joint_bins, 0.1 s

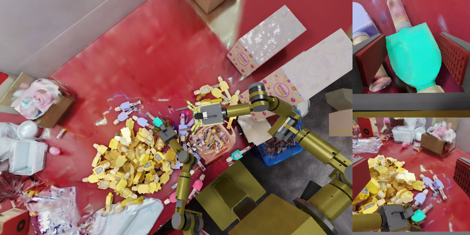R joints -34 88 -122 78 -125 58 -20, 656 -13 418, 50 79 -35, 85 -53 1, 82. L joints -135 -115 156 -26 16 48 -67, 756 72 29, 74 -2 -68, -15 -98 -14, 54. Camera 603 42 1304, 8 -6 -100, -64 -77 0

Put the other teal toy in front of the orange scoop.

128 128 128 128 128 128 128 255 124 127 135 134 120 124 126 115
